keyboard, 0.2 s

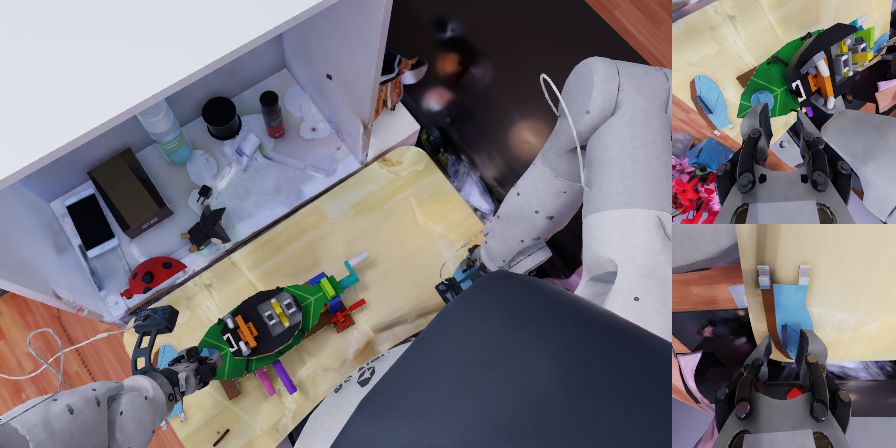R 297 1138 245, -2 100 -1, -53 0 85, 33. L -217 976 61, 33 85 40, 91 -40 9, 33. Camera 1150, 0 95 30, 100 0 0

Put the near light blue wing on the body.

R> a1 f6
